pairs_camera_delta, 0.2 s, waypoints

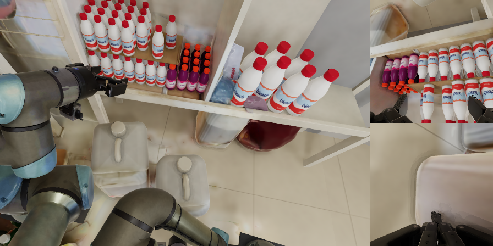R -32 478 957, -3 -9 100, -3 -100 -9, 0. L -210 -139 603, 29 -34 89, -90 -43 13, 88. Camera 1201, 14 -47 -87

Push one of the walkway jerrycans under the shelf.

R: position x=+15 y=+10 z=-4 rotation rx=-7.3 ry=+6.0 rz=+1.0 | L: position x=+0 y=+0 z=+0 rotation rx=-0.1 ry=+0.1 rz=+0.1
